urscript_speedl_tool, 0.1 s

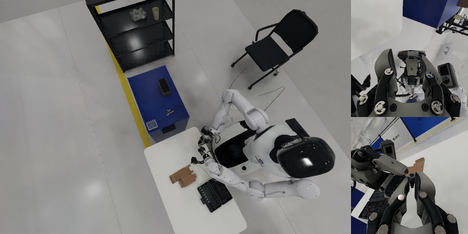R 216 1350 176, -74 -2 -68, -57 55 61, 10. L 217 1343 154, -30 57 76, -34 -81 48, 42. Camera 1531, 0 95 30, 100 0 0

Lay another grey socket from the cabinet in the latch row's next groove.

speedl(in_tool([0.000, 0.000, 0.000, 0.00, 0.00, 0.00]), a=5) # right
rq_move(255) # right
speedl(in_tool([0.000, 0.001, 0.024, 0.00, 0.00, 0.00]), a=5) # left
rq_move(157) # left
